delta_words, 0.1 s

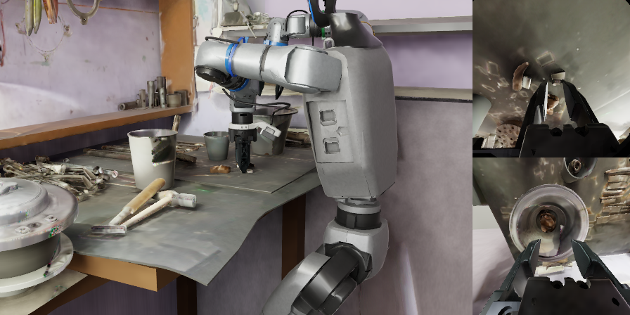R 86 109 1350, -16 99 0, -81 -13 57, 50. L 13 260 1126, 0 100 0, 13 0 -99, 24. Camera 272, 0 21 98, 100 1 0

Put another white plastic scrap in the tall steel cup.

R right 0 open 1 L right 0 tipaway 0 close 6
